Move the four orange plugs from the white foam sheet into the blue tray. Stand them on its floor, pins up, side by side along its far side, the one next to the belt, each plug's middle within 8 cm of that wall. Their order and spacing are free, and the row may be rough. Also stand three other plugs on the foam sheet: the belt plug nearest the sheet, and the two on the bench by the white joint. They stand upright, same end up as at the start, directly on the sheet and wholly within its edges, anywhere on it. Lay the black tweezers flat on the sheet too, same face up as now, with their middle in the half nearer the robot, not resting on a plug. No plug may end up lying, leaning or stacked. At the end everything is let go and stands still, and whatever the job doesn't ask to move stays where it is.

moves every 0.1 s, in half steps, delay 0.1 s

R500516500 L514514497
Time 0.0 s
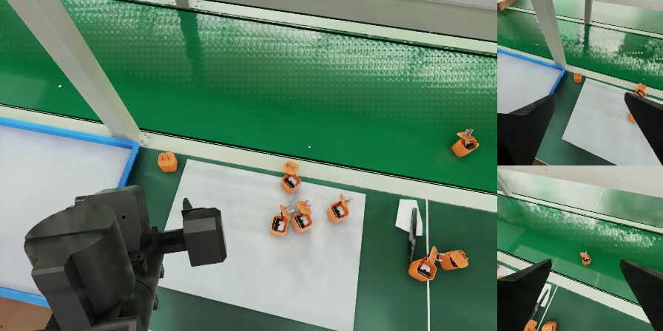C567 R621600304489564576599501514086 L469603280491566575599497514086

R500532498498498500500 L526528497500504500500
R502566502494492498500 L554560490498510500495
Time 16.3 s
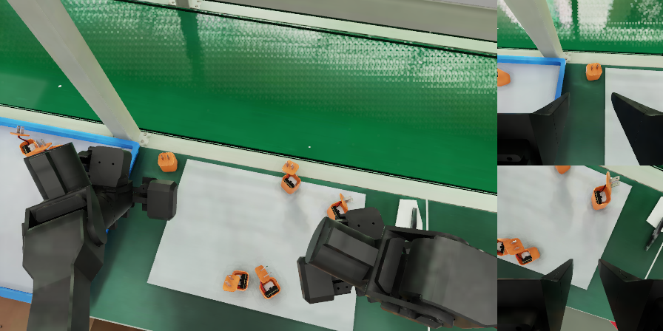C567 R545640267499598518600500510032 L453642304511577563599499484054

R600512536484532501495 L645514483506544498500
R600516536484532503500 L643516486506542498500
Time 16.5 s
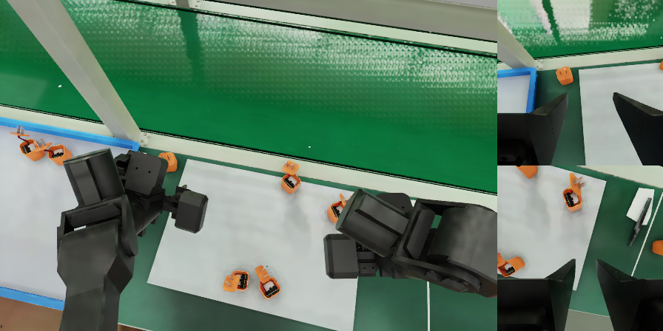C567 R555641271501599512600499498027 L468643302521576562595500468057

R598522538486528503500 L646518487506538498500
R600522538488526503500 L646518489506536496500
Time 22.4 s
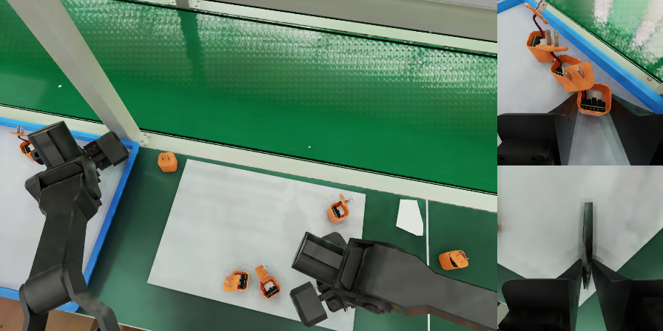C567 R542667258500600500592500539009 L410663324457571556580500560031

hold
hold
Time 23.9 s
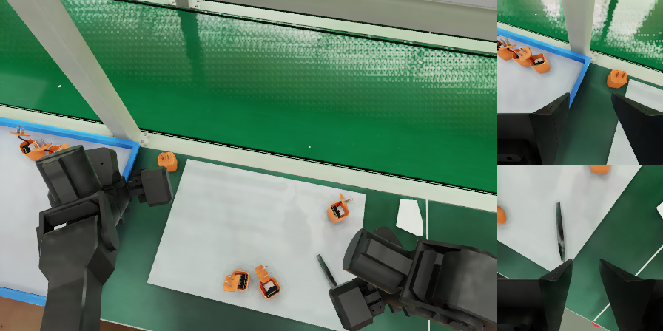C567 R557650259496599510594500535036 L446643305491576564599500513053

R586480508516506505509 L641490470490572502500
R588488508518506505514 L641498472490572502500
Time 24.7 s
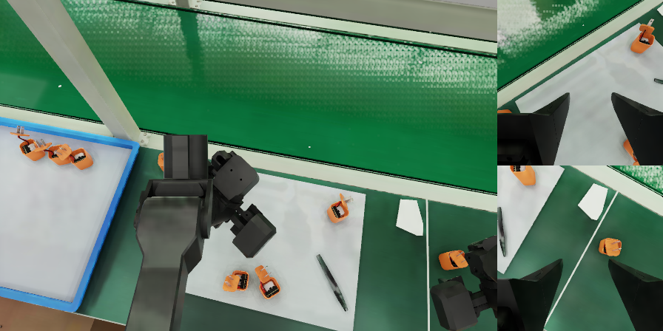C567 R591646262490594533596500528057 L501643296540584535566499425053

R554506510506502502500 L636514486496546506500
R536504508 L628516486498536504500
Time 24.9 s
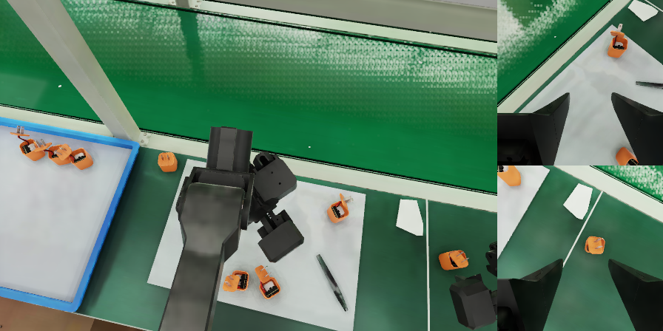C567 R598647263490593536596500527057 L515644294544586526552499414053

R524504507 L618516489500526504500
R510502504 L586516490500512502500
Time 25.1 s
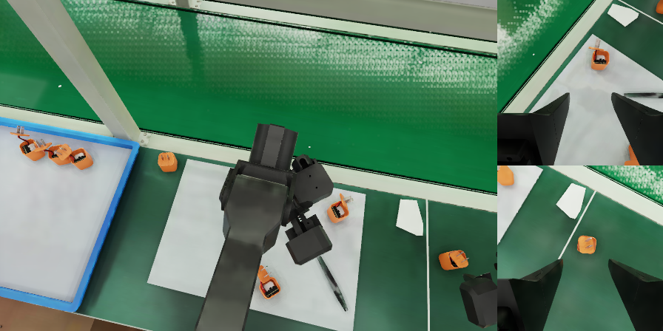C567 R601647264490593536596500527057 L528646293546587520541499409053

L558512493
L522506499
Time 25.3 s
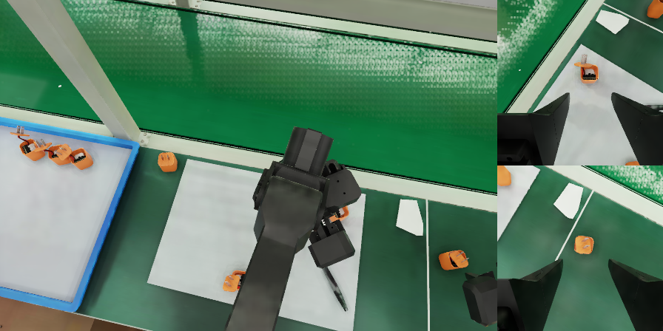C567 R602647264489593536596501527057 L536648292546587518537500407053

L506500500
hold
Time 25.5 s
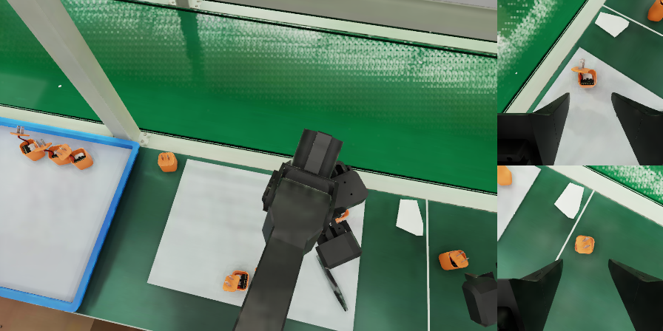C567 R602647264489593536596501527057 L538649292546587519538500408053

hold
hold
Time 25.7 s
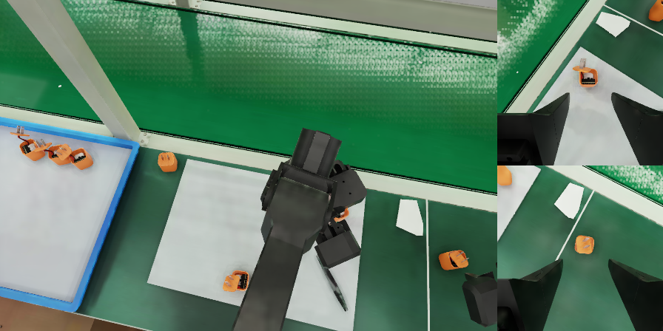C567 R602647264489593536596501527057 L537648292546587519538500408053

hold
R498514508 L508514504
R497532514 L516528507
R493558524502500500500 L531554511
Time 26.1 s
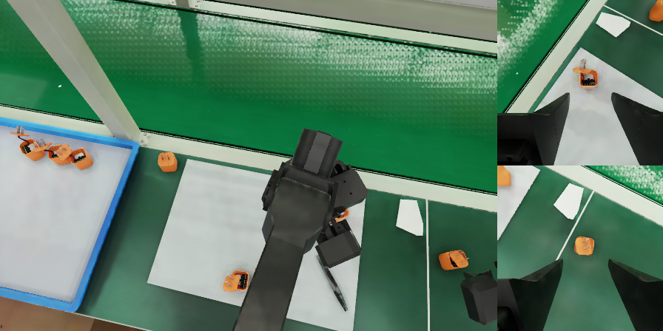C567 R602649265489592537596501527057 L538650293546587519538500407053

R491574530 L539572516
R493566526 L533562515
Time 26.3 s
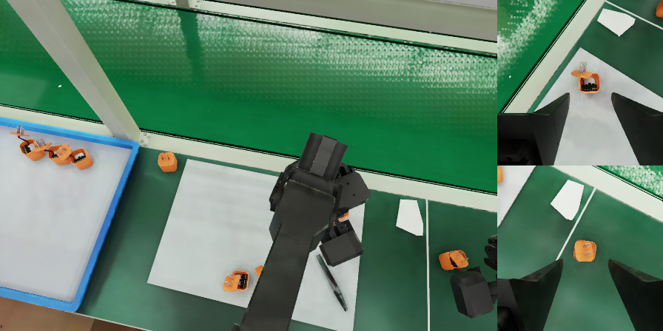C567 R601655268489592537596501527057 L542656294546587519538500407053

R493548520 L522546509
R497532512 L512528505
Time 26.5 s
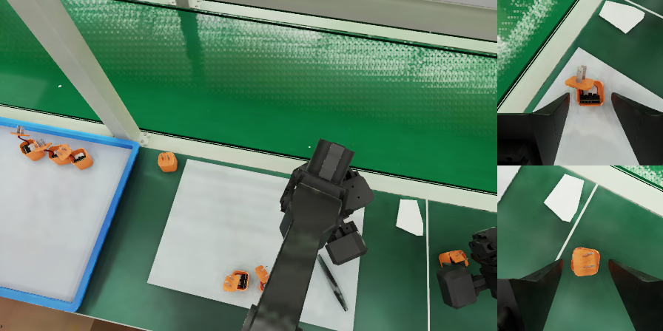C567 R600661270489592538596501527057 L545662295546587519538500407053

R498522506 L508520504
R500512502500502498466 L506512502498500500468
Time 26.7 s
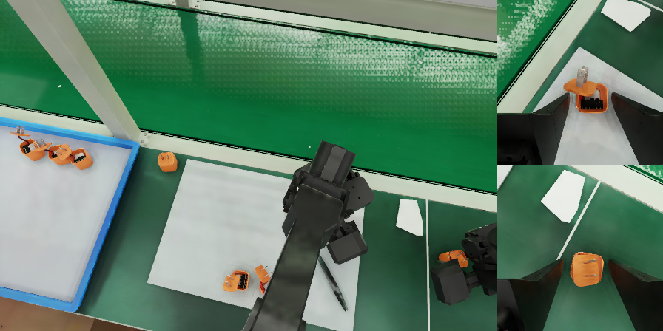C567 R600664271489592538596501527057 L546664295546587519538500407053

R500506502500500498466 L502506502498500500468
R500502500498500500480 L500502502500500498482
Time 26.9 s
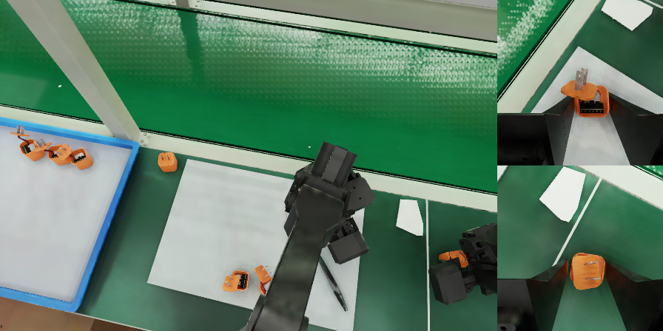C567 R600665271489592537596500527037 L547665296546587518538500407034

R502500500500500500493 L502500500500500498492
R498500500500500500493 L500500500500500500492
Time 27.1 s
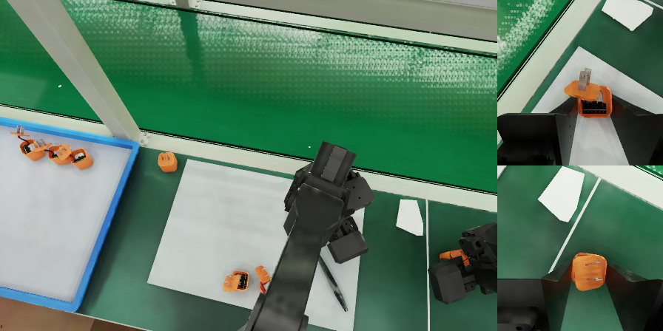C567 R600665272490592537596500526031 L547665296546587518538499407030

R500502500500500500493 L500502500500500500492
hold
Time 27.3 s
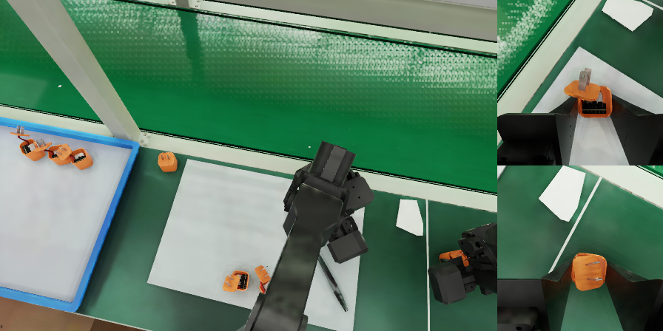C567 R600665271489592537596500527031 L547665296546587518538499407030

hold
hold
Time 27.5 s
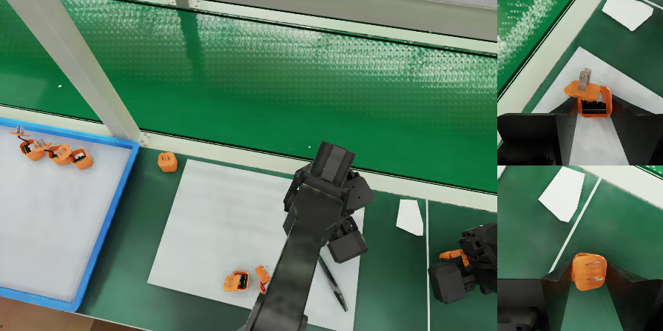C567 R600665272489592537596501526031 L547665296546587518538499407030

hold
R502494500500500500470 L492488496
R500486498 L486478495500498500490
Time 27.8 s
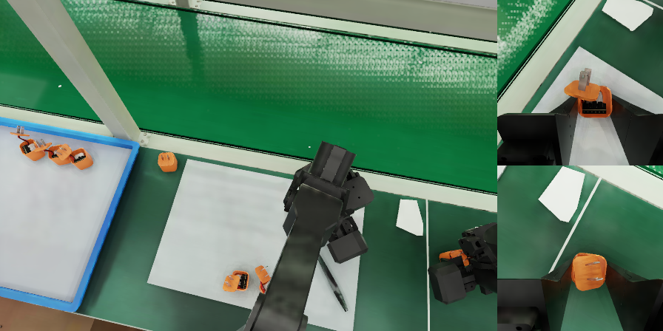C567 R600665272489592537596501526031 L546665296546587518538499407030

R492476498500498500490 L452468500500488500490
R484470497500496500490 L424462503500480500490
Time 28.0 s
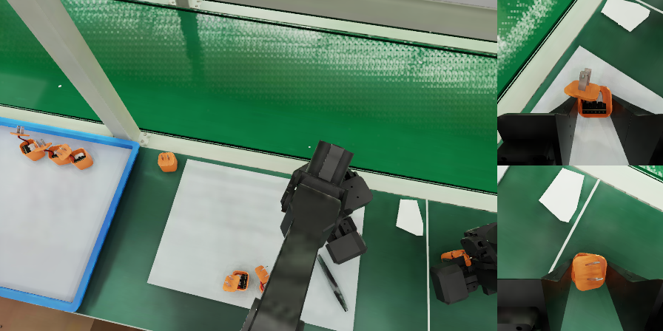C567 R600664271489592537596500527031 L544663295546587519539499408030

R462468494500492500490 L390462511498466500490
R443472489500490500490 L375464518500456500490
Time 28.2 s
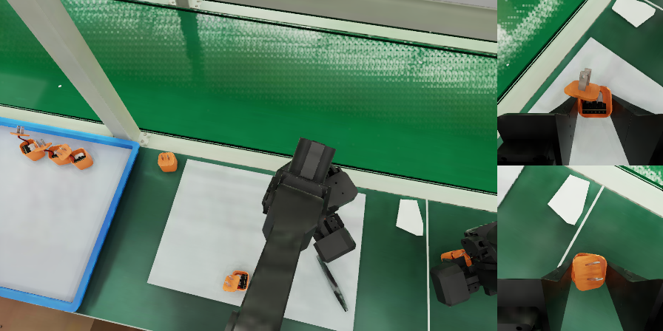C567 R598661271489592537596500529031 L535659296544587523547499412030

R421476484500482500490 L365468520500446500490
R411480480500478500490 L363472522500440500490
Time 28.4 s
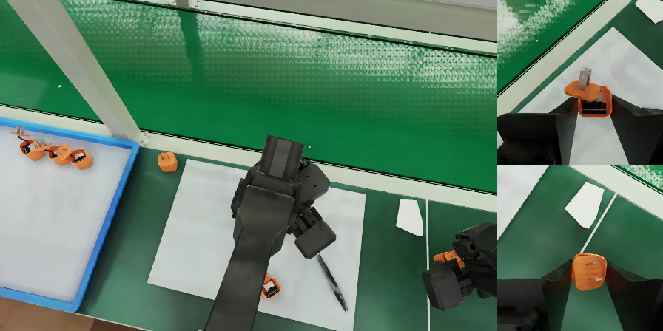C567 R591658269487592536594500533031 L522655298540587530561499421030

R405484480500474500490 L365476522500432498490
R405488482500472500490 L363478524500428498490
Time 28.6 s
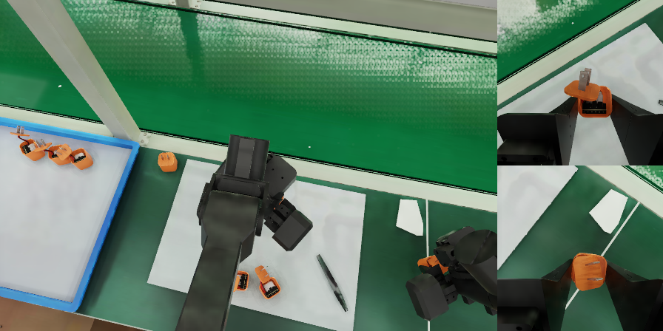C567 R582656267484592535591500541031 L509652300532587538577499436030

R405492480500468500490 L361480524500426498490
R403492480500466502490 L361480524500424500490
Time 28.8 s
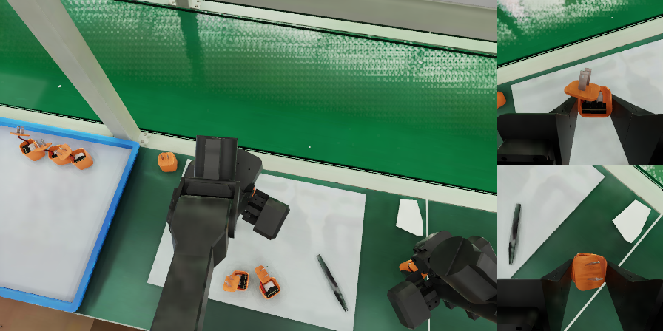C567 R573655266481592533587500550031 L495650302522587545591499457030

R403496480500466502490 L361482526500424498490
R403498480502466500490 L363484526500424498490
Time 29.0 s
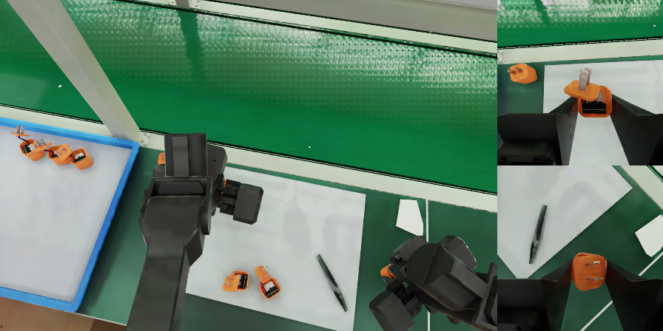C567 R563655264477592530580500560031 L482648305509587549599499483030

R403502478502468500490 L363492526500426498490
R403504480502470500490 L361494526500428498490
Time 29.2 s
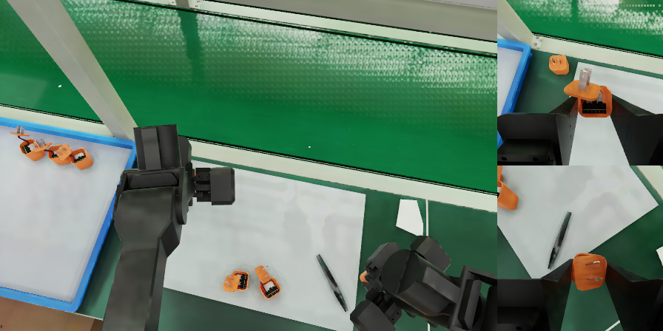C567 R554655262473592528572500569031 L468647307496587549600499509030

R405508480500472502490 L361500528500436500490
R405510480500472502490 L361504528500440500490
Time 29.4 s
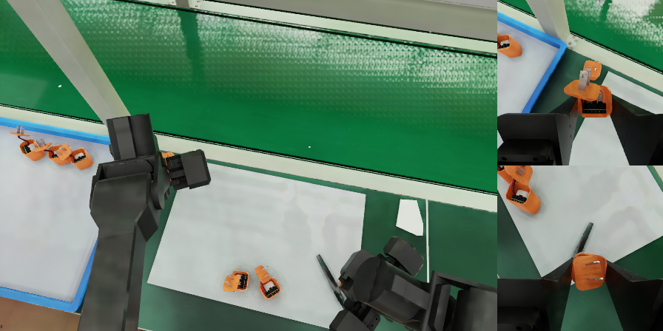C567 R542656259470592525563500578031 L451647311482587546592499538030

R415516482500478500490 L369516530502448500490
R425518485500484500490 L373526530502456500490
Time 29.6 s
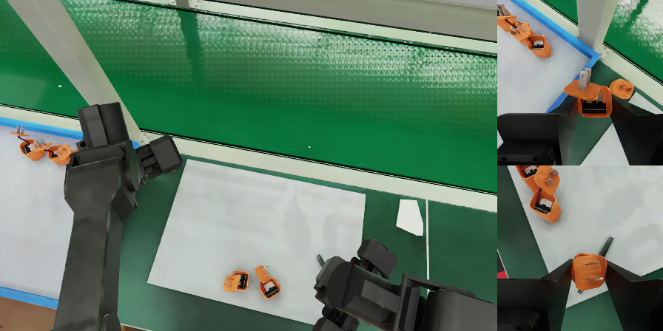C567 R535657258468592522558500582031 L441648313475587543586500551030

R447522488500490500490 L407542528500470500490
R462524494500492500490 L435554525500480498490
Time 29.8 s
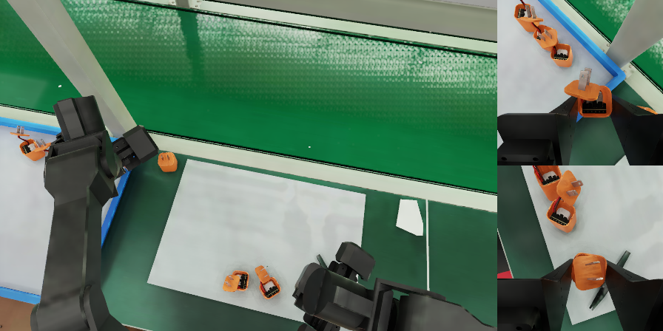C567 R529659256467592521554500584031 L429652316469587539578500563030

R480524497 L467554520500490500490
R492520498 L481546515
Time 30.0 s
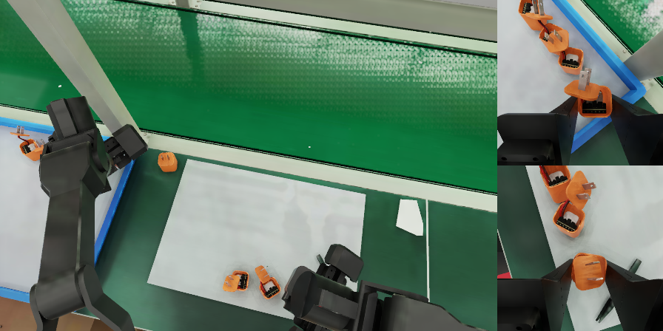C567 R526662256467592520552500586031 L424658318467587537574500567030

R498516500 L490530508
R498512500 L494520504
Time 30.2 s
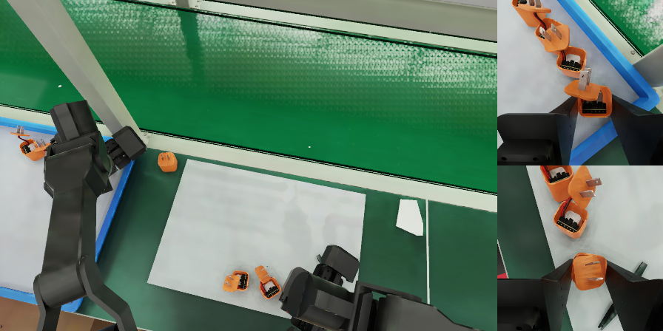C567 R525664256467592520551500586031 L423662319466587537574500568030

R500506500 L498510502
hold
